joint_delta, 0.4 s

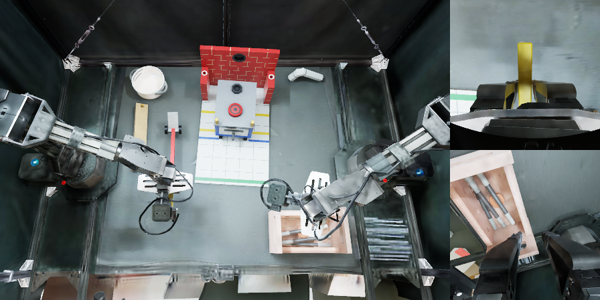R joints 30 -6 16 0 90 45, -145 -226 181, 11 -16 -98, 96 -23 14, 25. L joints -12 -1 33 -6 59 79, -74 174 64, -8 3 -100, -2 100 4, 16. Camera -256 16 965, 33 -1 -95, -1 -100 1

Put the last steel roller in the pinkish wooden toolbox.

R497499499499503498501 L486536530494429515484
